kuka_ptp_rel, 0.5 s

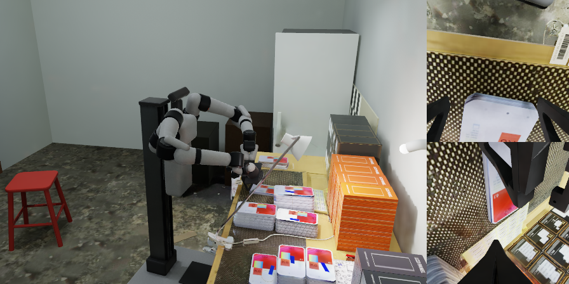R joints -56 65 -52 -104 -45 -47 -19, 504 -122 102, 29 62 -73, -3 76 65, 0. L joints -64 31 -67 -110 -25 -7 -85, 422 -37 35, 1 0 -100, -26 97 0, 89. Torso joints 520. Base. Camera 835 -1657 863, -32 88 -34, 94 35 0

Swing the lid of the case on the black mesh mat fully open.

L: PTP_REL {A1 0.23, A2 -0.21, A3 -2.16, A4 2.09, A5 -0.31, A6 -0.37, A7 3.08}
L: GRIP(89.6)
